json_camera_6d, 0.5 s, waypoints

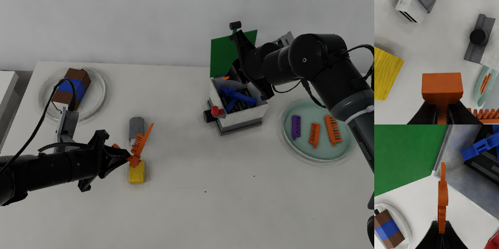R 97 -108 645, -45 9 89, 49 86 16, 4. L -140 69 634, 66 -8 74, 40 -81 -44, 11. Camera 688, 0 -51 -86
{"right": {"position": [0.097, -0.108, 0.645], "rotation": [0.747, -0.507, 0.431, 0.490, 0.857, 0.159], "gripper": 0.004}, "left": {"position": [-0.140, 0.069, 0.634], "rotation": [-0.635, -0.586, 0.504, 0.397, -0.807, -0.438], "gripper": 0.011}}

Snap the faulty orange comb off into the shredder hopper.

{"right": {"position": [0.125, -0.108, 0.692], "rotation": [0.840, -0.398, 0.369, 0.398, 0.914, 0.078], "gripper": 0.000}, "left": {"position": [-0.140, 0.072, 0.636], "rotation": [-0.636, -0.583, 0.505, 0.400, -0.809, -0.430], "gripper": 0.000}}
